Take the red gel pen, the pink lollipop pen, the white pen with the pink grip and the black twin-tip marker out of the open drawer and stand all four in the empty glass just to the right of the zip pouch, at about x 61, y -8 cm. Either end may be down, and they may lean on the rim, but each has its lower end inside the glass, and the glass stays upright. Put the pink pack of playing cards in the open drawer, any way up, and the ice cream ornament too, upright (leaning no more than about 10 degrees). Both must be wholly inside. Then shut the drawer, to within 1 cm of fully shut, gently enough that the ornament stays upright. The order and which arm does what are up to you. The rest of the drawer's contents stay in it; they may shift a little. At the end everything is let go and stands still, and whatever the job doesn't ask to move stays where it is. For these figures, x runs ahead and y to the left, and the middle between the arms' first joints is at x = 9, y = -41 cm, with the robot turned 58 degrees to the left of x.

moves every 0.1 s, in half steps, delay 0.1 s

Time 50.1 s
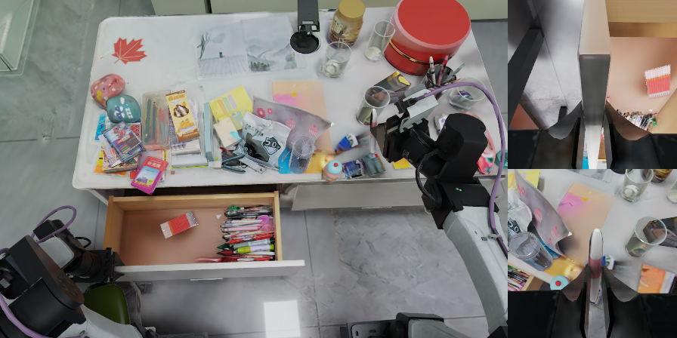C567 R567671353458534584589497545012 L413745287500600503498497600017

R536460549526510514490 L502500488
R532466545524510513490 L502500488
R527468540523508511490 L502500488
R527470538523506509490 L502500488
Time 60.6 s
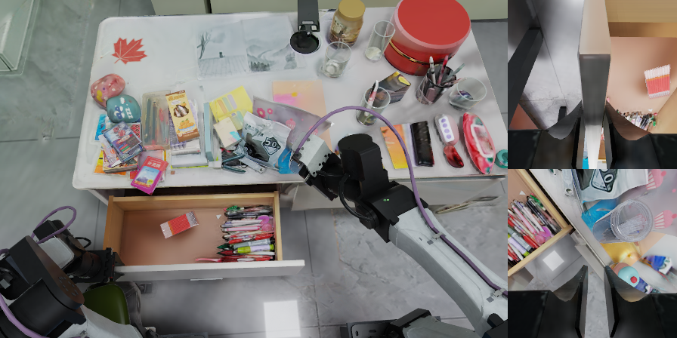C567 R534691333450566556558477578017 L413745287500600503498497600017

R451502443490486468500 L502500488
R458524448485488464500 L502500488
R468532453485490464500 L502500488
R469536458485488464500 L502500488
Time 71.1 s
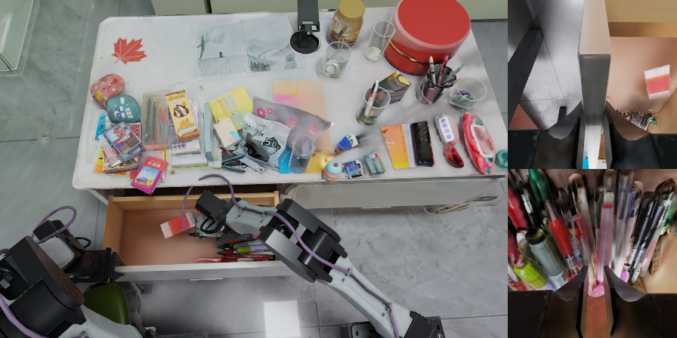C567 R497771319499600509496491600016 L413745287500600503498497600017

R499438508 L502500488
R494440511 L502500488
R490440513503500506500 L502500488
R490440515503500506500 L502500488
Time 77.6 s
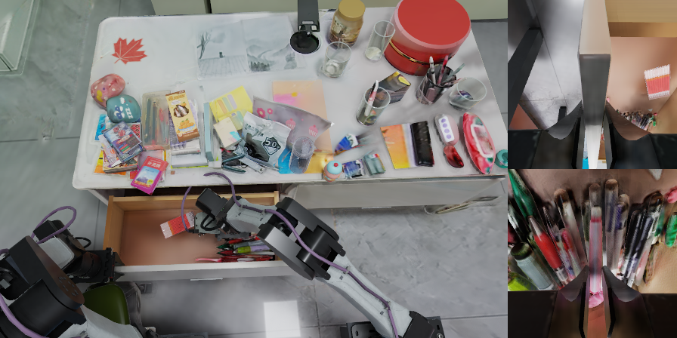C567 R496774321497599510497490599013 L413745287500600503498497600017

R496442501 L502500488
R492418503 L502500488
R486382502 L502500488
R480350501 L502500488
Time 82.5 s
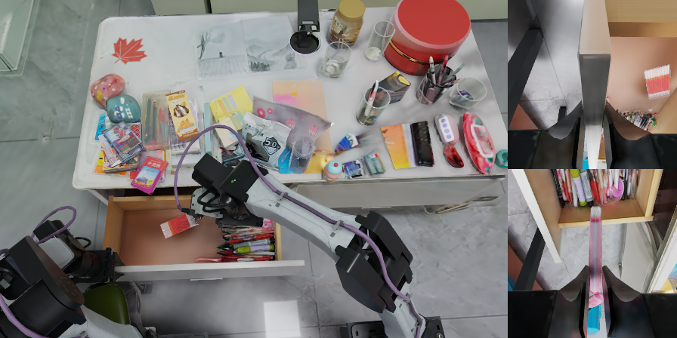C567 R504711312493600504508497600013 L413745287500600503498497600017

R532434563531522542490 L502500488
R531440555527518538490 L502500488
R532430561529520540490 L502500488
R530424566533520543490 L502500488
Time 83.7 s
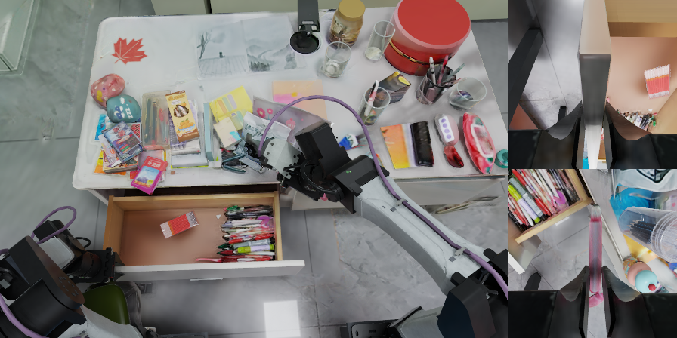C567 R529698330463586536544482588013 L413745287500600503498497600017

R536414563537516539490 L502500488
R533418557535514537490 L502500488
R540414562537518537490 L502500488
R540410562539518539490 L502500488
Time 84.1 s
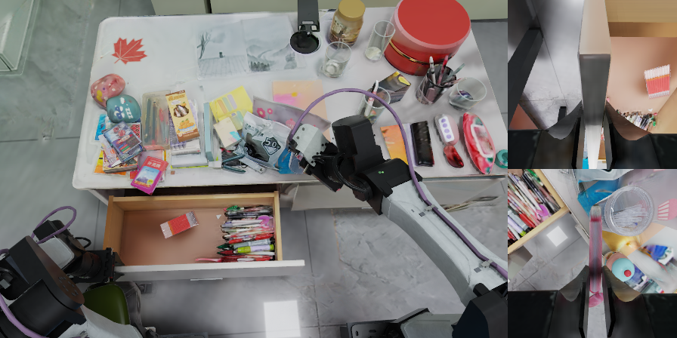C567 R538693336457577547555481581013 L413745287500600503498497600017

R535414557535516537490 L502500488
R541408560539516537490 L502500488
R540404562541516538490 L502500488
R537408553540514534490 L502500488
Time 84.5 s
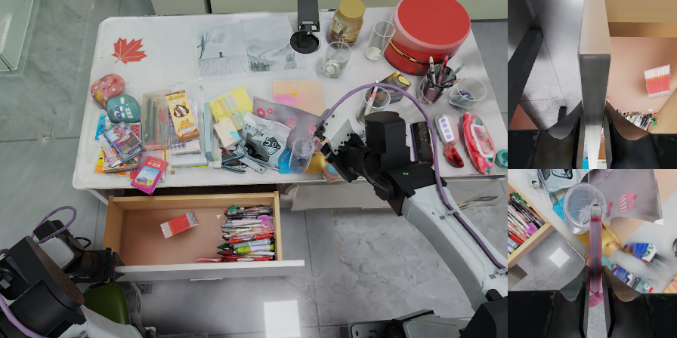C567 R546689343453567558566483573013 L413745287500600503498497600017

R543402558542516536490 L502500488
R545396558544518536490 L502500488
R541400554540516534490 L502500488
R545396554542516534490 L502500488
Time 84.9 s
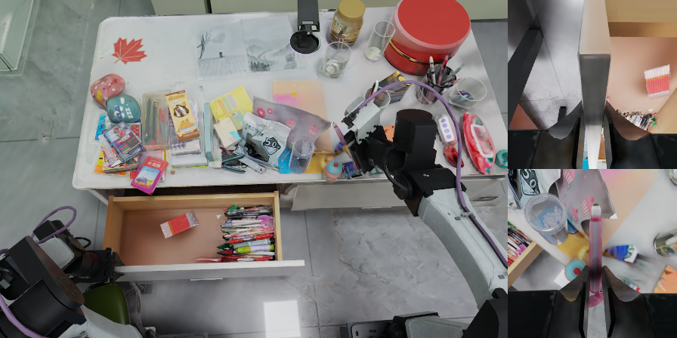C567 R555685349453555569576486564013 L413745287500600503498497600017

R549392557546516534490 L502500488
R544400550542514530490 L502500488
R547400555542516530490 L502500488
R548400561542516530490 L502500488
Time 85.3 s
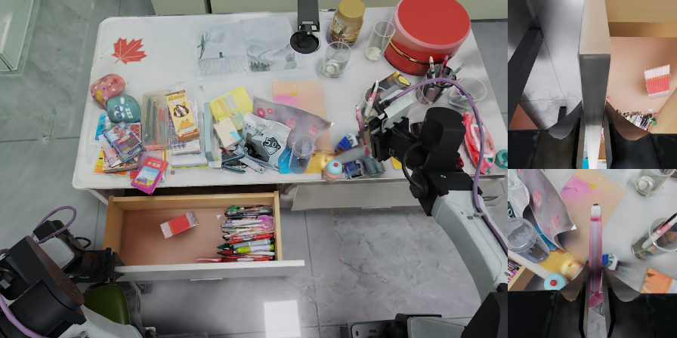C567 R563679356454541579584491554013 L413745287500600503498497600017

R543414554537514525490 L502500488
R546424561535514525490 L502500488
R545424569537514525490 L502500488
R540424562534512521490 L502500488
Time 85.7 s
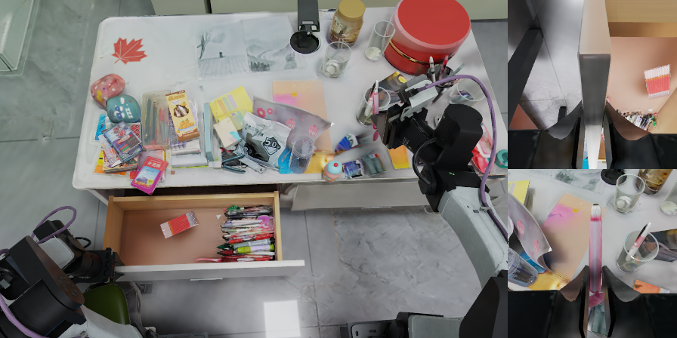C567 R570675363458529586589497545013 L413745287500600503498497600017

R537422573534510517490 L502500488
R529410589536508515490 L502500488
R524408590537508511490 L502500488
R527416588533506508490 L502500488
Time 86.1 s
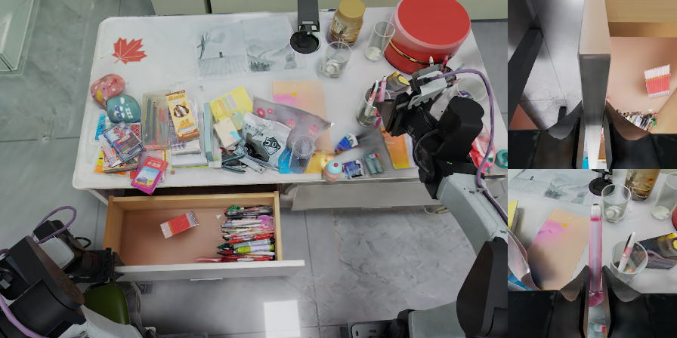C567 R574676371460523589592503540013 L413745287500600503498497600017

R527422584532506504490 L502500488
R531422589530506502490 L502500488
R529428585526506499490 L502500488
R530434579524506499490 L502500488
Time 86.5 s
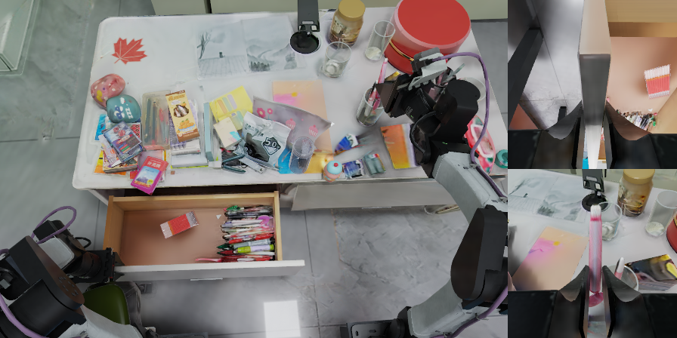C567 R576675383461518590592505539013 L413745287500600503498497600017

R529442572522506499490 L502500488
R525468552520504501490 L502500488
R524490535518504500490 L502500488
R523504523518504500490 L502500488
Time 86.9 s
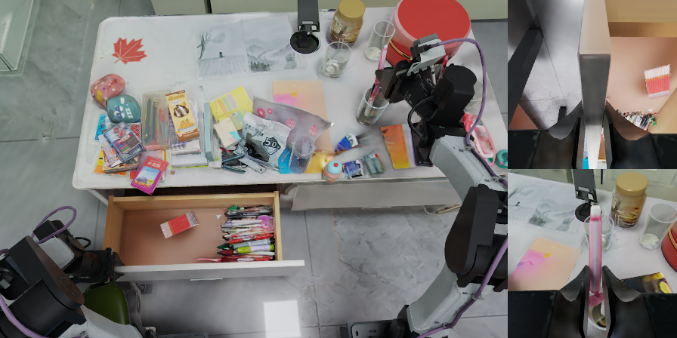C567 R577676393461516591592505539013 L413745287500600503498497600017

R520508519520504499490 L502500488
R519510511520504499490 L502500488
R517512506520504499490 L502500488
R520506505520504499490 L502500488
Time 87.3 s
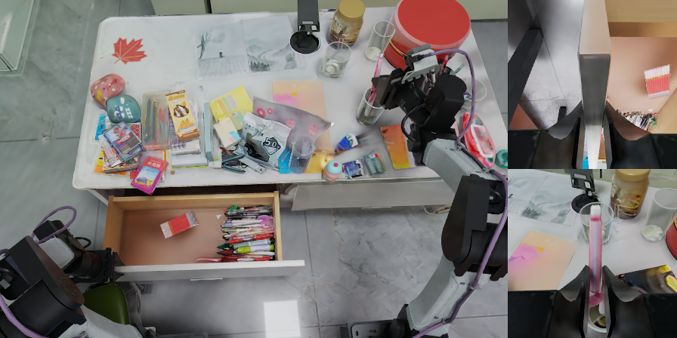C567 R578685394461516591592505539013 L413745287500600503498497600017

R522500505522504499490 L502500488
R521482509522504499490 L502500488
R519480509522504499490 L502500488
R517478508520504499490 L502500488
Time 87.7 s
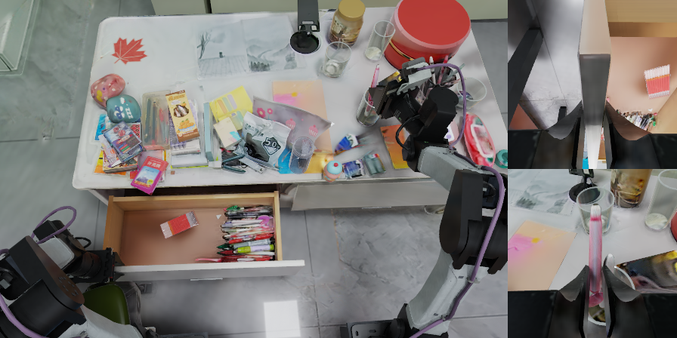C567 R578693393461516591592505538013 L413745287500600503498497600017

R517482506520502499490 L502500488
R517482506518502498490 L502500488
R520478505518502498490 L502500488
R518476502518502498490 L502500488
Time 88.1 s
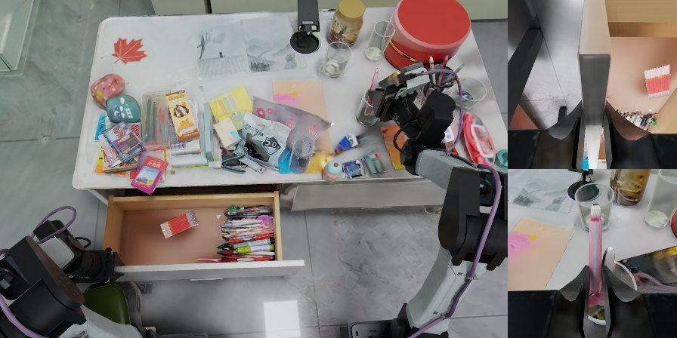C567 R579696393462515591592504538013 L413745287500600503498497600017

R518472502518502498490 L502500488
R516476502516502498490 L502500488
R516478502516502500490 L502500488
R516480502516502500490 L502500488
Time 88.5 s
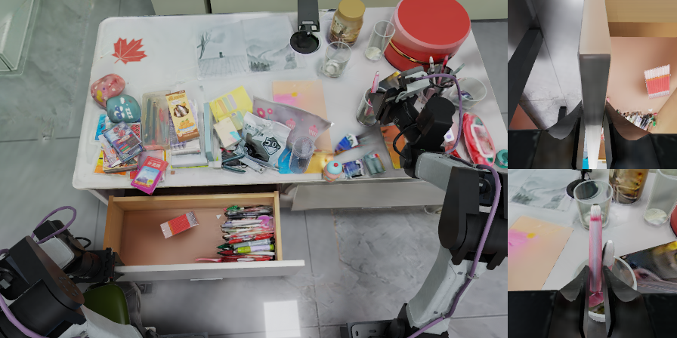C567 R579697392462514592593504538013 L413745287500600503498497600017

R516480502514502500490 L502500488
R516480504512502500490 L502500488
R516480504510502499514 L502500488
R516482504510502499512 L502500488
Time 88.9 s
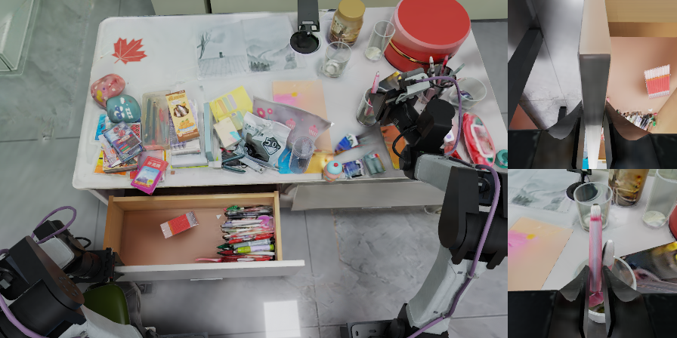C567 R579696392462512592593503538013 L413745287500600503498497600017

R516482504510502499510 L502500488
R514482504510500499500 L502500488
R512482504508500499500 L502500488
R508484503508500501500 L502500488
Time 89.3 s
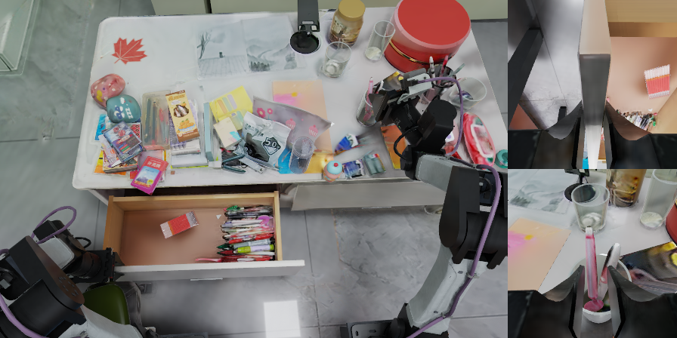C567 R580696392463511592593502537024 L413745287500600503498497600017

R502484502506500501500 L502500488
R498488502 L502500488
R498494502 L502500488
L502500488
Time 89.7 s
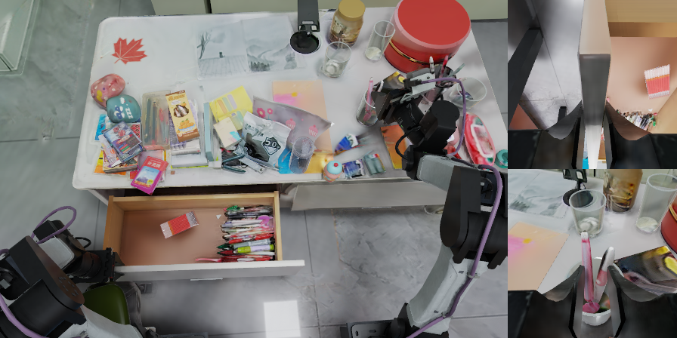C567 R582694392463508593593501537024 L413745287500600503498497600017

L502500488
L502500488
L502500488
L502500488
L502500488
L502500488
L502500488
L502500488
L502500488
R504486488 L502500488
R509474475 L502500488
R515466448 L502500488
R524448425503498496500 L502500488
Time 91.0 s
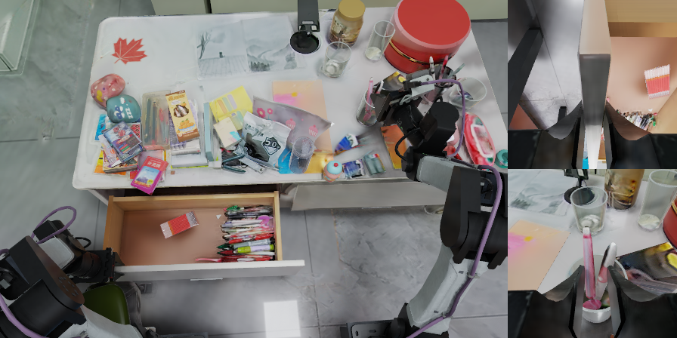C567 R581695391463509592593502537024 L413745287500600503498497600017

R523444434 L502500488
R498446437501494490492 L502500488
R470462434496488483492 L502500488
R461476432492486481495 L502500488
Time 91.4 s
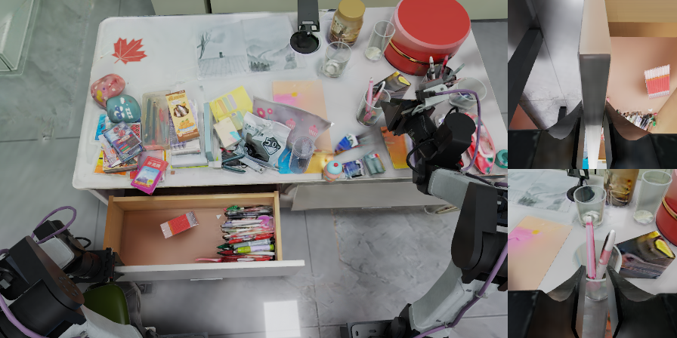C567 R584690380463510592593502537019 L413745287500600503498497600017

R450482433489482476500 L502500488
R434490435487478474500 L502500488
R423500427482476471500 L502500488
R443502442485482478500 L502500488
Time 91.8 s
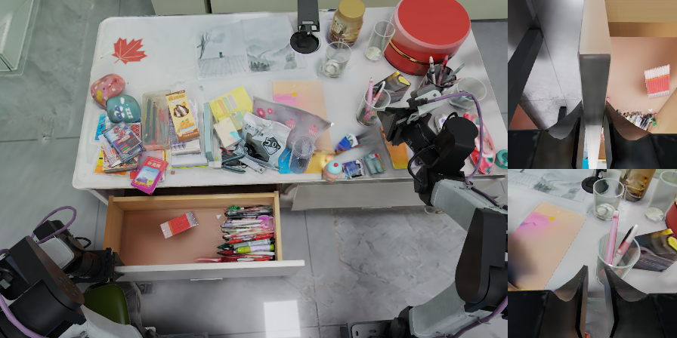C567 R577687372457517589589494544017 L413745287500600503498497600017

R447506441485484476500 L502500488
R448512437483484474500 L502500488
R435512425480482469500 L502500488
R453504441485488476500 L502500488
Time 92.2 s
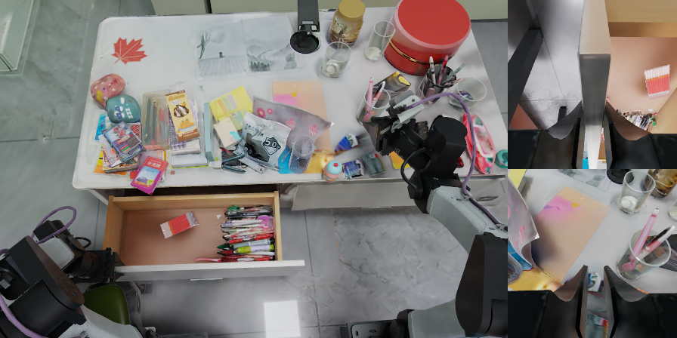C567 R569687365451525584584489553017 L413745287500600503498497600017

R459506440485488474500 L502500488
R460514434481488473500 L502500488
R443514424480484469500 L502500488
R460506438485488476500 L502500488
